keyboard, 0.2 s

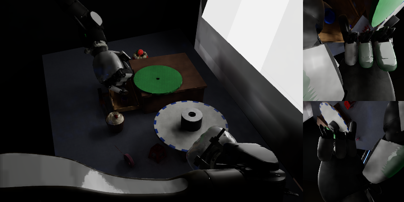R 152 525 363, 9 100 -3, 28 -5 -96, 70, tips 27 121 71, 30 27 78, 19 75 5, 35 73 -7, 50 72 -24. L -97 622 826, 1 100 0, 34 0 -94, 29, tips 39 -105 66, 38 -50 69, 19 -76 8, 34 -74 -5, 46 -74 -24. Camera 667, 0 64 77, 100 0 0

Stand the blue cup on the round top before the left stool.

R> z6 L> f4 x2
